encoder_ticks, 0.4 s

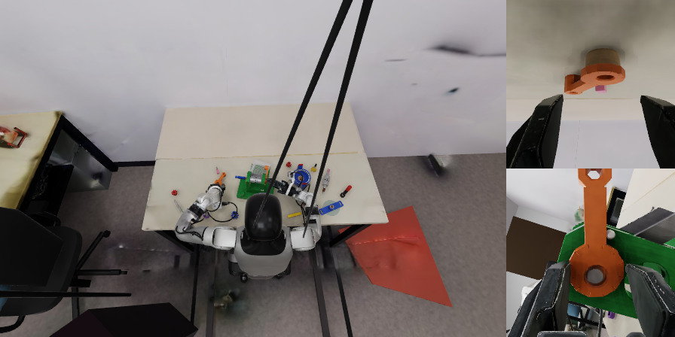R joints -24 -26 -2 7 94 59 20, 306 -31 135, 41 91 9, 32 -6 -94, 38. L joints -21 70 -21 -19 81 -37 -46, 316 228 55, 67 7 -74, -8 100 2, 52. Camera -179 24 1119, 49 2 -87, 1 -100 -1
1773,1756,2027,2123,3120,2721,2271,38,1806,2846,1813,1833,2967,1631,1522,52

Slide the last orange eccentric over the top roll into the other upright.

1769,1761,2031,2125,3121,2720,2266,0,1768,2810,1781,1903,3019,1625,1567,52
